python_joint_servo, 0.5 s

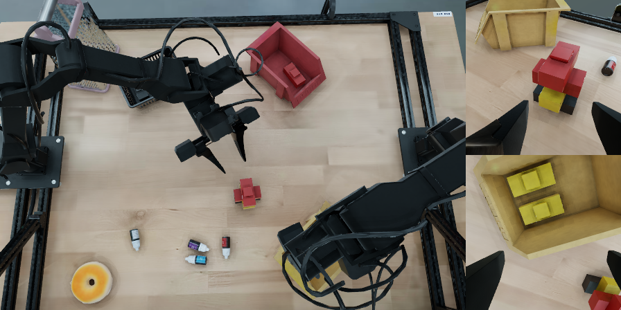R joints 33 104 86 -72 1 -82, -172 -169 133, 1 0 -100, -40 92 0, 77. L joints 16 121 73 -15 60 59, -30 -1 84, -78 -44 -44, -50 87 0, 47. Camera -201 -2 802, 25 0 -97, -3 -100 -1
right.servo_j([0.581, 1.818, 1.502, -1.253, 0.013, -1.432])
right.gripper.move(0.077)
left.servo_j([0.281, 2.110, 1.282, -0.264, 1.053, 1.034])
left.gripper.move(0.047)

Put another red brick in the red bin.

right.servo_j([0.418, 1.968, 1.722, -1.323, 0.001, -0.768])
right.gripper.move(0.079)
left.servo_j([0.076, 1.914, 0.605, 0.941, 0.534, 0.175])
left.gripper.move(0.048)
